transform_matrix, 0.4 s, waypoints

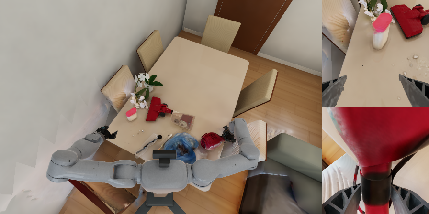R 338 -536 48, -1 0 -100, 94 33 -1, 33. L 357 367 176, 65 -28 -70, -39 -92 0, 74. Camera -146 38 1389, 50 -3 -86, -1 -100 2
right matrix: -0.334 0.942 -0.015 0.338 0.942 0.334 0.005 -0.536 0.010 -0.012 -1.000 0.048; gripper: 0.033
left matrix: 0.648 -0.392 0.653 0.357 -0.273 -0.920 -0.281 0.367 0.711 0.004 -0.703 0.176; gripper: 0.074

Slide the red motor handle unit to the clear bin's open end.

right matrix: -0.039 0.999 -0.003 0.351 0.998 0.039 0.058 -0.531 0.058 -0.001 -0.998 0.050; gripper: 0.000
left matrix: 0.649 -0.390 0.654 0.357 -0.273 -0.921 -0.279 0.367 0.711 0.003 -0.704 0.176; gripper: 0.075
